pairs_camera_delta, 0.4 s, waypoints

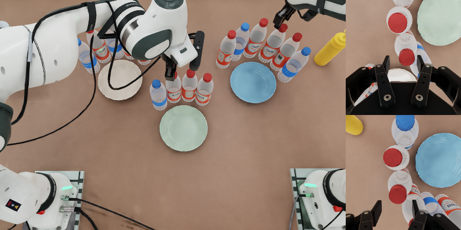R 413 -353 963, 2 30 95, -74 64 -19, 54. L -1 -159 909, 2 31 95, -16 94 -30, 54. Camera 1048, -2 -31 -95

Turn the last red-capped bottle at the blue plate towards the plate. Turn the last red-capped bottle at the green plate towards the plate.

R: position x=+30 y=+22 z=-29 rotation rx=-0.9 ry=+0.2 rz=-0.1 grip=-1 | L: position x=+33 y=-4 z=-21 rotation rx=-0.2 ry=-1.3 rz=-3.7 grip=+1
